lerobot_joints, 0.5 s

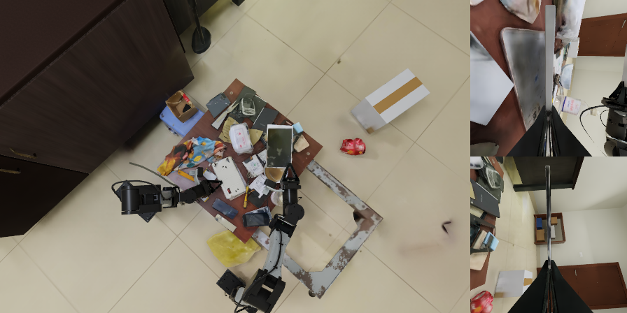R joints 13 111 67 44 -27 -90, 526 -114 245, 77 64 -1, 1 0 100, 3. L joints -46 111 20 70 -18 -97, 307 68 46, 84 -42 -34, 31 -15 94, 6. Camera 302 -34 1282, 12 10 -99, 64 -77 0
{"right_j1.pos": 12.8, "right_j2.pos": 111.4, "right_j3.pos": 66.7, "right_j4.pos": 44.1, "right_j5.pos": -26.9, "right_j6.pos": -89.8, "right_grip.pos": 3, "left_j1.pos": -45.7, "left_j2.pos": 110.7, "left_j3.pos": 19.7, "left_j4.pos": 69.5, "left_j5.pos": -18.4, "left_j6.pos": -97.2, "left_grip.pos": 7}

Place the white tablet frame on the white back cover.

{"right_j1.pos": 12.8, "right_j2.pos": 111.4, "right_j3.pos": 66.7, "right_j4.pos": 44.1, "right_j5.pos": -26.9, "right_j6.pos": -89.8, "right_grip.pos": 0, "left_j1.pos": -45.7, "left_j2.pos": 111.2, "left_j3.pos": 20.6, "left_j4.pos": 68.8, "left_j5.pos": -18.3, "left_j6.pos": -97.2, "left_grip.pos": 0}
